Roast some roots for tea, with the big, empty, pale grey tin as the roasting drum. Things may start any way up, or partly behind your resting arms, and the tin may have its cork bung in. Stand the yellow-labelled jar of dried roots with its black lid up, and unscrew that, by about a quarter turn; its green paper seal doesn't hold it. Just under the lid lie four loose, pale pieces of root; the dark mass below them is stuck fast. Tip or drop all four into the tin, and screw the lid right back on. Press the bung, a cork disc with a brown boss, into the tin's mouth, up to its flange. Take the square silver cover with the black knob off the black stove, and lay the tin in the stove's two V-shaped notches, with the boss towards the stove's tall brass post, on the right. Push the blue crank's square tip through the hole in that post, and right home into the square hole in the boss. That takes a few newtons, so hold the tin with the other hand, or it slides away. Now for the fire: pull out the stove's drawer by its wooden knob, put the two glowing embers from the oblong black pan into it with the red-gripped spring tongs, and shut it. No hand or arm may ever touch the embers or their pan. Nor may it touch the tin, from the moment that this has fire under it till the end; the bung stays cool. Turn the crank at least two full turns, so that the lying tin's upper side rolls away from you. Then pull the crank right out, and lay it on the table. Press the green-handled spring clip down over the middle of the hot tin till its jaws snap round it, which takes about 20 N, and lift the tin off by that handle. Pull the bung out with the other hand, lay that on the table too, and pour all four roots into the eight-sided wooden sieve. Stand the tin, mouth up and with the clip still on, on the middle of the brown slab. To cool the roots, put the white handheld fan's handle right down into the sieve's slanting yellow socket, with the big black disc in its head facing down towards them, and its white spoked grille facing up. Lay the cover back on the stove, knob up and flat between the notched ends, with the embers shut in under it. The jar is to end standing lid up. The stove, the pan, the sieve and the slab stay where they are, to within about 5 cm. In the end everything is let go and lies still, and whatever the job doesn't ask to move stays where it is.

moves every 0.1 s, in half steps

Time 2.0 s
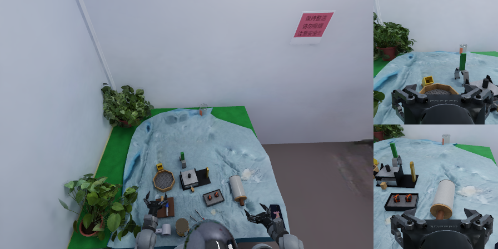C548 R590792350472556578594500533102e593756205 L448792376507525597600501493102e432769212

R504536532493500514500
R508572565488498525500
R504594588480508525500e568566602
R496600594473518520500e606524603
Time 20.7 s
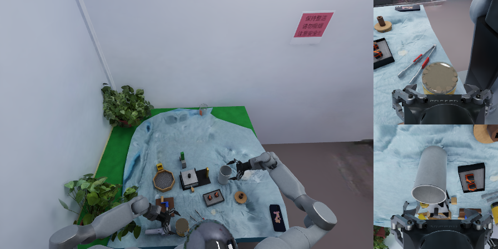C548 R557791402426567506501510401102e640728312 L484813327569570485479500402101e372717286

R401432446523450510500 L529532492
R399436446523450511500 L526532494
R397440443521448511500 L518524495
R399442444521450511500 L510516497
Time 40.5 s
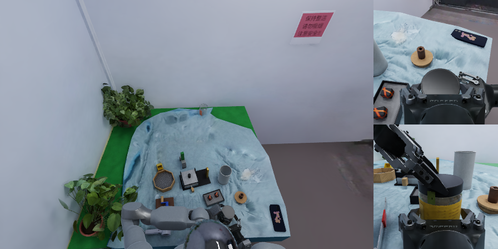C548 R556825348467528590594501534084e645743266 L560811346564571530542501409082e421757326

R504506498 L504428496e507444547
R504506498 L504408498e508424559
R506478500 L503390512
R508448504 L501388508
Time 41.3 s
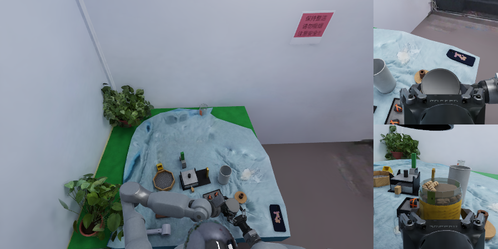C548 R564813360463527589591490541084e651728269 L561775344564571529541500409082e424729343

R553444616517482483490 L499498508e499452514
R554448622519484483490 L499498508e501436518
R556454622517484485490 L496498508
R561462620515484485490 L498500506
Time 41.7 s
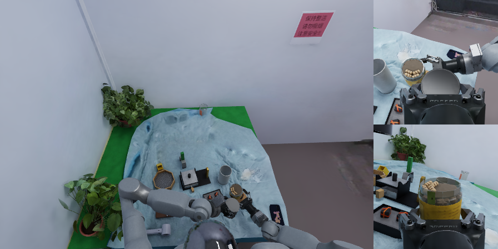C548 R574806382454524585583477551084e652723273 L560775345564571529541500409082e424721345

R564466626513486485490 L500498506e503450510
R562472628513486487490e489546511 L500498506e505436512
R548472631511484489490e481570519 L497498508
R546476635509486489490
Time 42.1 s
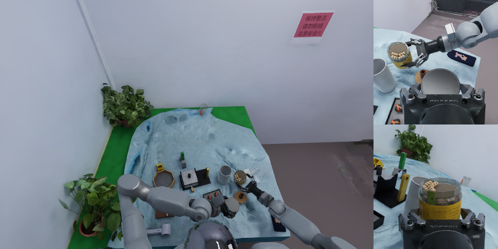C548 R584804406445525580572467560084e649732277 L560775345564571529541500409082e424714346

R515476637511486489490 L502498504e508452506
R493478640509486489490 L502498504e509438509
R462484618506486492490 L497496508
R452490601506488494490e443564579 L498500504
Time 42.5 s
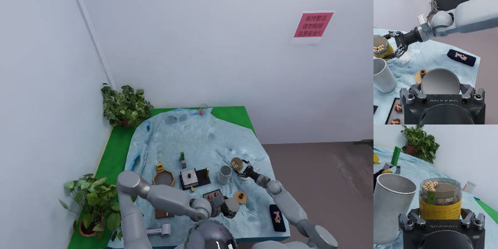C548 R580804429438527574562459567084e641747291 L560775345564571529541500409082e425707347

R465494554504492496490e463540544 L502498504e506478502
R490484523 L502498504e506478502
R505486508 L500496506
R502488506 L500498504
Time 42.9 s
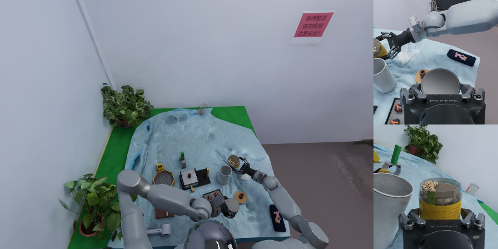C548 R577804433437527573561458568084e637751295 L560775345564571529541500409082e426704347

R500486506 L500498504
R498486504 L500498506
R496486504 L500498506
R496486506 L500498506
R498486506 L500498506
R498486504 L500498506
R498486504 L500498504
R496484506
